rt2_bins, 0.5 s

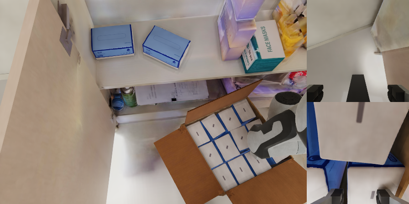R 361 -537 314, -39 -32 -86, 68 -74 -4, 40. L 324 387 748, -1 0 -100, -1 -100 0, 78. Camera 187 -116 1190, 27 7 -96, 24 -97 0

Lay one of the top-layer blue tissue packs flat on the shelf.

0 131 125 129 133 133 127 118 128 128 128 128 128 128 1
